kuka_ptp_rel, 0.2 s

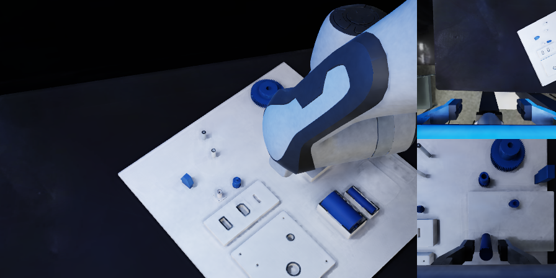R joints 3 29 -3 -131 3 160 17, 525 -249 46, 0 0 -100, 44 -90 0, 33. L joints 0 -38 1 -160 0 119 46, 321 258 307, -4 0 -100, 0 -100 0, 78. Camera 128 27 750, 54 -13 -83, -23 -97 0

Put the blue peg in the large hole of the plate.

R: PTP_REL {A1 0.03, A2 -0.05, A3 -0.02, A4 -0.09, A5 0.02, A6 0.11, A7 -0.02}
R: GRIP(0.0)
